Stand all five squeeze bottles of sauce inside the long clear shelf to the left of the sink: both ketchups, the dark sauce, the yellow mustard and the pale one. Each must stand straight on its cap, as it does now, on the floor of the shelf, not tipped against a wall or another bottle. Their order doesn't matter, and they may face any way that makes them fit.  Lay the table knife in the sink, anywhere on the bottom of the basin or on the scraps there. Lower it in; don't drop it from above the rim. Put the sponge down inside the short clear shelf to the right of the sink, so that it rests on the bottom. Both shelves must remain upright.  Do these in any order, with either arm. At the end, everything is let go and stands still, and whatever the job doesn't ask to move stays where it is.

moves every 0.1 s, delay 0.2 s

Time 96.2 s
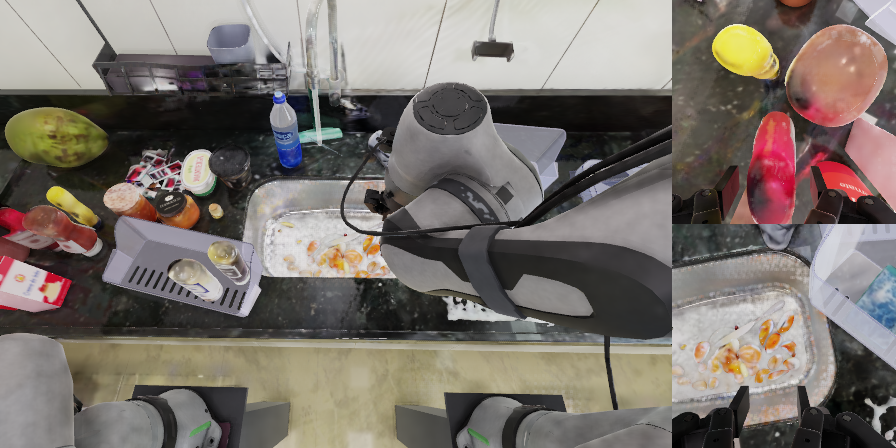C562 R528642328504598521598500480044e569508231 L322645330500600500545500411062e368527233

L501500500500500500460
L501500500500500500460
L501500500500500500460
L501500500500500500460
L500501500500500500461
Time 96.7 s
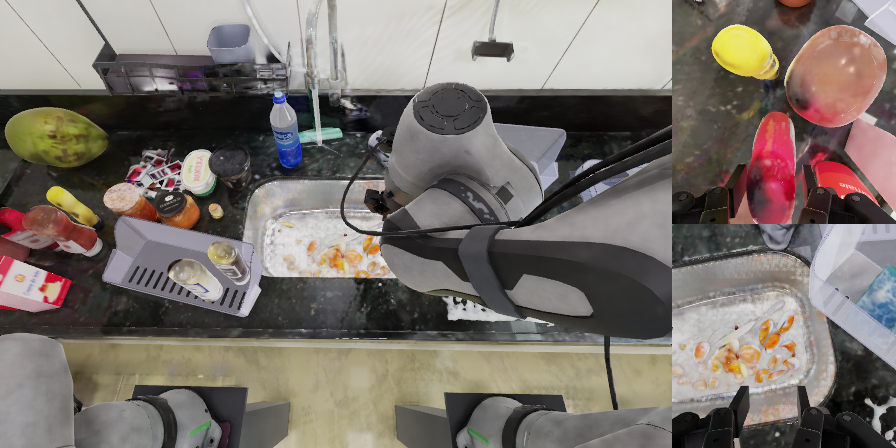C562 R528642328504598521598500480044e569508231 L322645330500600499545499411045e368527233

L500501499500500500469
L500501500500500500469
L500501500500500500469
hold
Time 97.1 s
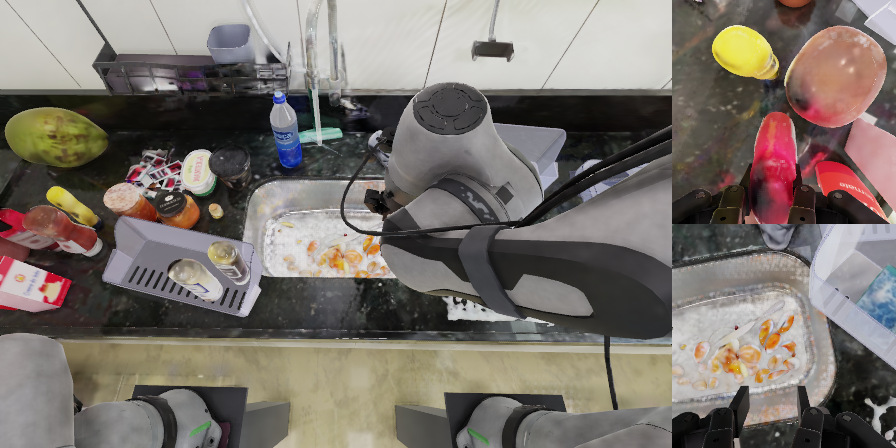C562 R528642328504598521598500480044e569508231 L322645330500600499545499411031e369526232

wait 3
L500483500
L500465500500501500490
L500441500501502500490
L498423501
L496412501501503501490
L496409501500504501490
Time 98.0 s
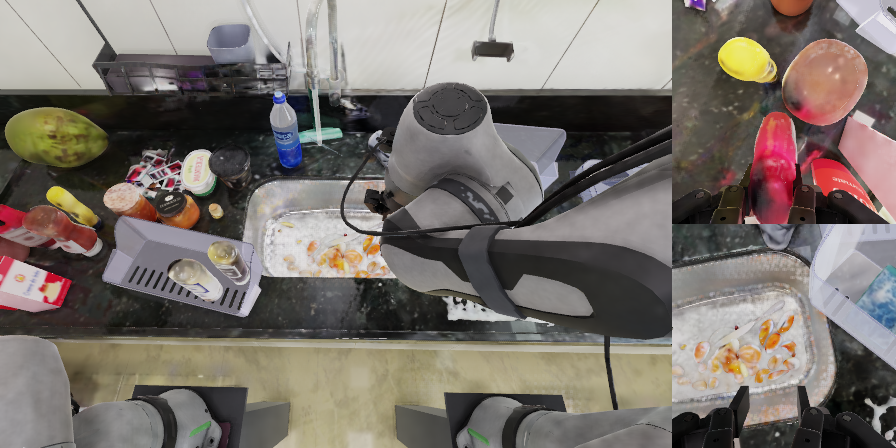C562 R528642328504598521598500480044e569508231 L323640330501600499545499411031e370525231

L504412501500505501490
L512415501500506500490
L526437499501508499490
L536458497502510499490
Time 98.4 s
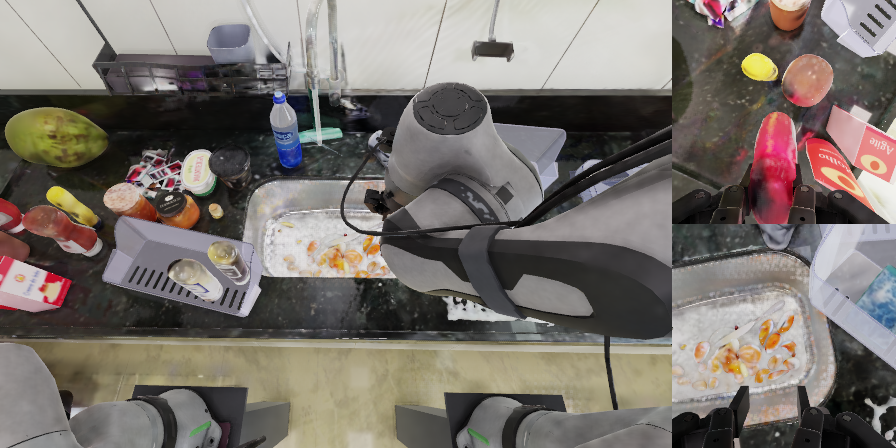C562 R528642328504598521598500480044e569508231 L323614329499600499543499410031e379519226

L543475495502511498490
L536487496503509497490
L538492496503510497490
L541492495504510497490
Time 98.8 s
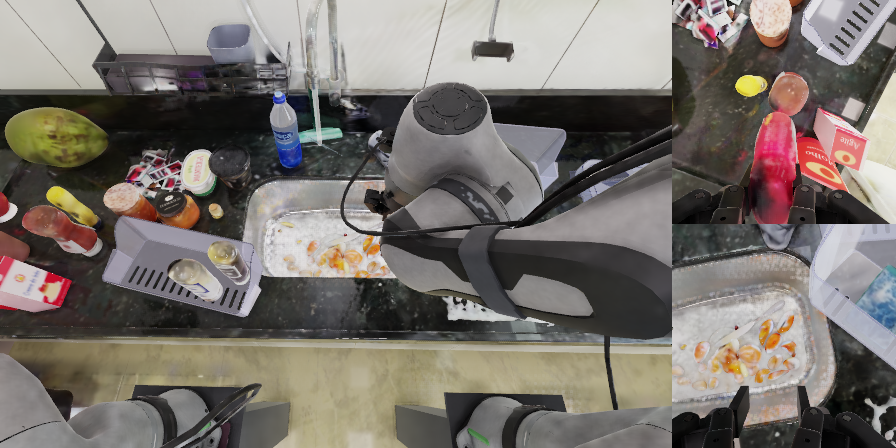C562 R528642328504598521598500480044e569508231 L333602328497600496536498407031e385517222

L546492494504511497490
L537491495504509498490
L537490495505509499490
L539490494505509499490
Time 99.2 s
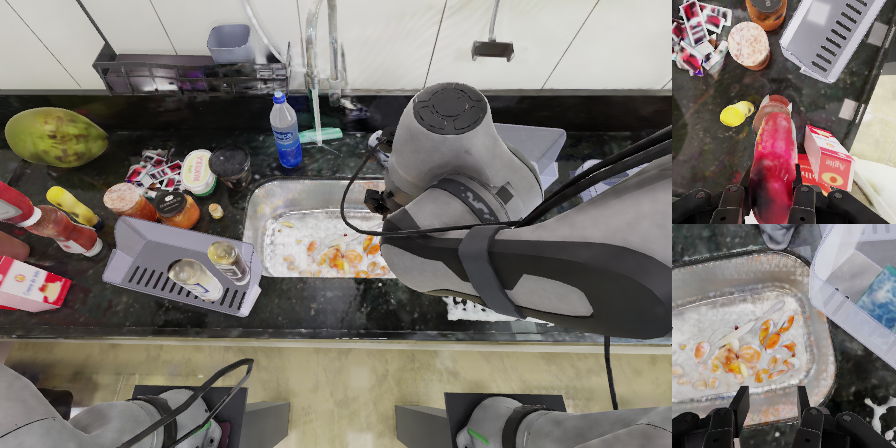C562 R528642328504598521598500480044e569508231 L345602326499600496528496404031e386517217

L544490493504509499490
L536490494504507499490
L537490494504507500490
L539490494504508500490
